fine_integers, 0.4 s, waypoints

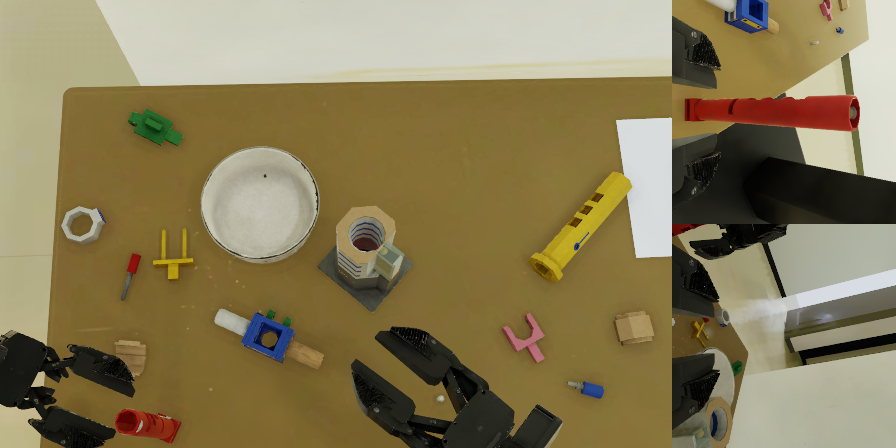R 258 -68 233, 70 70 -12, 68 -71 -19, 33. L 234 246 107, -41 -76 -50, -88 47 1, 42. Camera 154 -16 1156, 27 -3 -96, -10 -100 0
25789,-6777,23281,-18826,-5743,-15441,3334,23419,24592,10696,11144,-18492,6345,4219

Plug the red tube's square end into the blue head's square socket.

25799,-6762,23299,-18824,-5744,-15442,3363,21440,20718,8170,11061,-18531,6409,4256
